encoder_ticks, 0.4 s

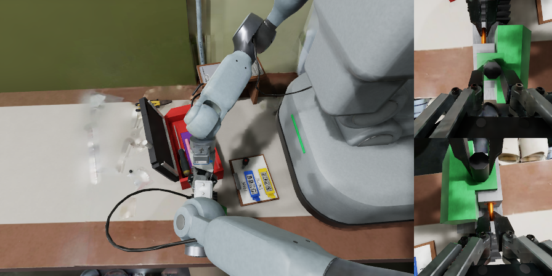R joints -34 82 -33 72 -1 -39 -37, 384 193 121, 7 54 -84, 99 -13 0, 7. L joints -6 -32 81 -90 -17 15 42, 380 248 149, -2 -25 -97, -99 12 -1, 20. Camera 379 439 911, -3 -54 -84, -100 8 -1
1658,2986,1670,2870,2032,1606,1631,7,1982,1680,2967,1027,1850,2219,2525,20

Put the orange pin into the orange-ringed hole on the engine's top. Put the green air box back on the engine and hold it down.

1658,2987,1670,2869,2030,1605,1631,22,1985,1677,2968,1030,1851,2219,2521,0
